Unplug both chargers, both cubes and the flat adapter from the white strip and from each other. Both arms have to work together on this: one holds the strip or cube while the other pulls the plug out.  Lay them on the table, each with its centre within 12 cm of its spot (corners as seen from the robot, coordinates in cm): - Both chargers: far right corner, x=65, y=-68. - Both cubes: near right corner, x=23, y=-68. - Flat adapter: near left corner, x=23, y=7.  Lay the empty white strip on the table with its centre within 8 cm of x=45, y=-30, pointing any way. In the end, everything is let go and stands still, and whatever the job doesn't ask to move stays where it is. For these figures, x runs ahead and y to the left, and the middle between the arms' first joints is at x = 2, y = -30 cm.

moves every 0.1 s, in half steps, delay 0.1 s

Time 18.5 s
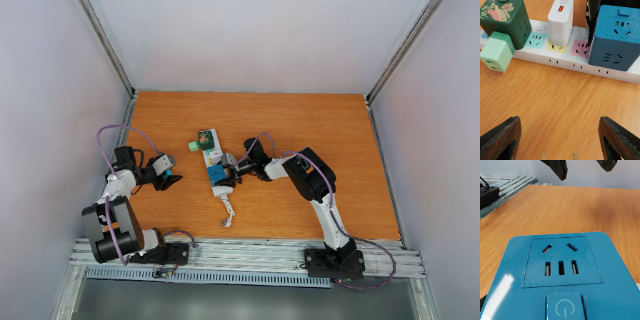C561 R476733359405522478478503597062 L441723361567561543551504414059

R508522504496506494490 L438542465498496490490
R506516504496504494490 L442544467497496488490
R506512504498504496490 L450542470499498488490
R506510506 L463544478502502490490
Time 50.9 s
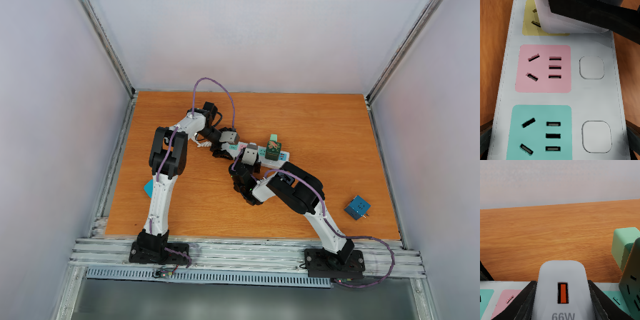C561 R514731391525514596597499475029 L496745395567572482474500403078

R498426504519500523490 L457576482494500534490
R498414506523500527490 L457576482494500532490
R496414506523500527490 L457576482494500532490
R496414506523502527490 L457576482492500532490
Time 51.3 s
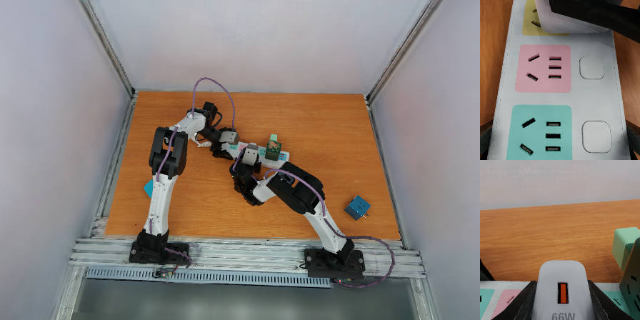C561 R514731391524514596597500476029 L496745395567572482474500403078

R496414506521502527490 L459576480492500534490
R496416506521502527490 L459576480492500534490
R496416506521502527490 L459576480494500532490
R496416506521502527490 L457576482494500532490
R496416506521504527490 L457576482494500534490
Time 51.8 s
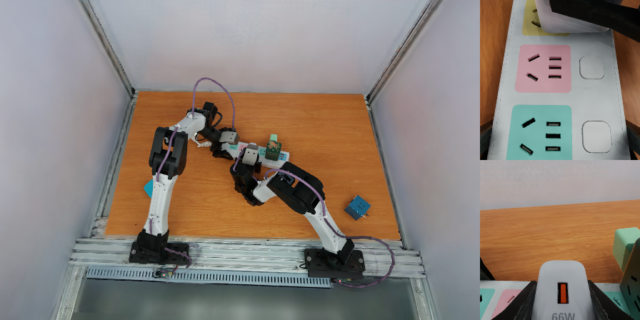C561 R514731391523514596597500477029 L496745395567572482474500403078

R496418506521504525490 L459576480492500534490
R496418506521506525490 L459576480492500532490
R496420506521506525490 L457576482492500532490
R496422506521506525490 L457576482494500534490
